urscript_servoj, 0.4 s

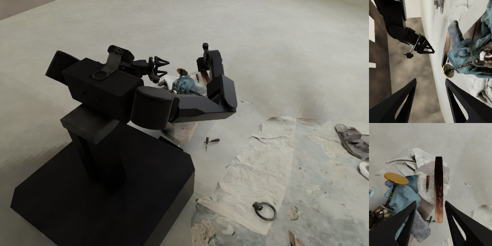R joints -62 19 51 -64 -55 11 63, 634 -69 417, 44 43 -79, 69 -72 -1, 59. L joints 38 -39 -50 119 -35 -31 -25, 462 71 466, 81 -55 -19, -9 21 -97, 59. Camera -464 -599 1190, 61 36 -70, 52 -85 1
servoj([-1.0770, 0.3288, 0.8954, -1.1167, -0.9664, 0.1996, 1.1063]) # right
rq_move(104) # right
servoj([0.6658, -0.6769, -0.8778, 2.0781, -0.6154, -0.5433, -0.4300]) # left
rq_move(103) # left

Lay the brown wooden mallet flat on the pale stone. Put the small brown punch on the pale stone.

halt
